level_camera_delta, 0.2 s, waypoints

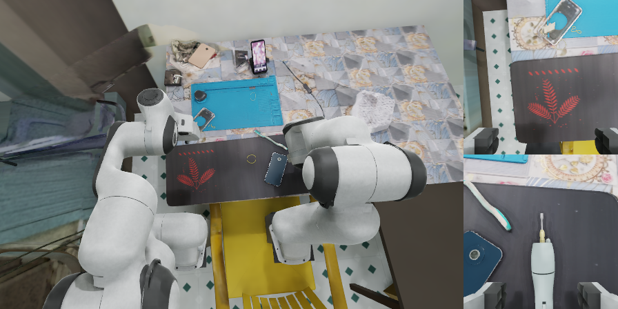R 320 1017 344, -6 98 20, 98 2 20, 58. L -227 818 336, -1 100 -5, 100 1 3, 78. Camera 1106, -2 95 33, 100 2 0

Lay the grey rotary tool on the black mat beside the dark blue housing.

R502497501499499498501
